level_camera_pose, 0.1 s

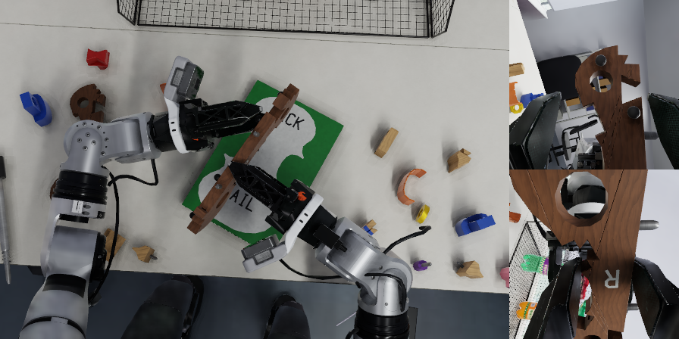R -18 638 151, -80 0 60, -16 -97 -20, 35. L 3 632 218, 97 -18 13, -16 -97 -19, 63. Camera 823, 0 97 23, 100 0 0
R495660288420500560484403480035 L501658304597482513484403481063

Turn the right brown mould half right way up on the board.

R496661288421507561479404484023 L494659304598485514488403478064
